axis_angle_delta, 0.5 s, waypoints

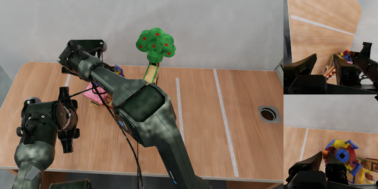R 397 169 110, 50 3 -87, 7 -100 0, 16. L 193 186 142, 46 8 -88, 87 16 47, 50. Camera -112 -31 712, 58 3 -81, 6 -100 0

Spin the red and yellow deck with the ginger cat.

right position: -0.2 0.0 0.2; rotation: 0.82 0.23 0.52 0.1; gripper: 3.1
left position: 0.0 0.0 0.0; rotation: 0.63 0.59 -0.50 0.1; gripper: 5.0
